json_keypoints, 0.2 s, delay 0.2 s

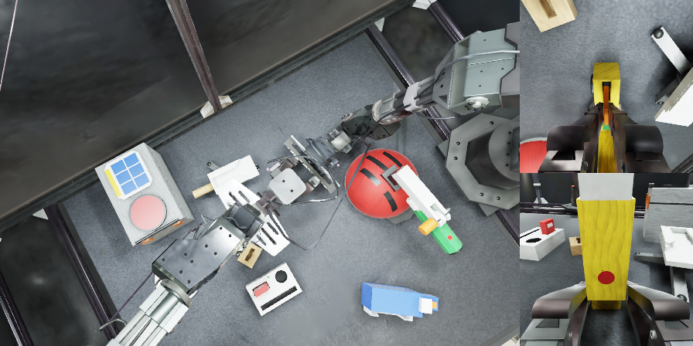R 177 -24 21, -19 97 -15, 98 19 1, 29. L 167 20 70, 8 -33 -94, 98 19 2, 4. Camera 131 52 753, 15 -8 -99, -51 -86 0
{"right": {"points": [199.1, -140.3, 38.9, 152.7, -28.4, 20.6, 201.1, -19.2, 21.0]}, "left": {"points": [157.7, 60.2, 182.6, 178.9, 22.3, 70.2, 155.5, 17.8, 69.8]}}

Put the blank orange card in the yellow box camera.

{"right": {"points": [199.3, -140.3, 38.9, 167.1, -25.7, 20.7, 186.7, -21.9, 20.9]}, "left": {"points": [157.5, 64.3, 164.0, 176.2, 26.1, 51.3, 156.6, 22.4, 51.1]}}
